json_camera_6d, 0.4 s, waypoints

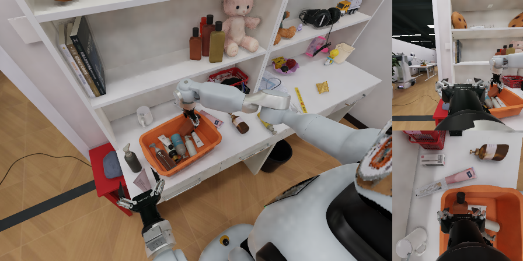R -29 -44 1055, 4 45 89, 59 71 -39, 89. L -199 143 601, -47 -66 58, 88 -36 30, 102. Camera 895, 0 -61 -79
{"right": {"position": [-0.029, -0.044, 1.055], "rotation": [0.804, -0.543, 0.241, 0.593, 0.706, -0.386], "gripper": 0.089}, "left": {"position": [-0.199, 0.143, 0.601], "rotation": [-0.016, -0.655, -0.755, 0.882, -0.365, 0.298], "gripper": 0.102}}

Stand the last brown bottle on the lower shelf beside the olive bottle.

{"right": {"position": [-0.030, -0.034, 1.070], "rotation": [0.803, -0.543, 0.246, 0.595, 0.703, -0.390], "gripper": 0.050}, "left": {"position": [-0.199, 0.143, 0.601], "rotation": [-0.016, -0.655, -0.755, 0.882, -0.365, 0.298], "gripper": 0.102}}
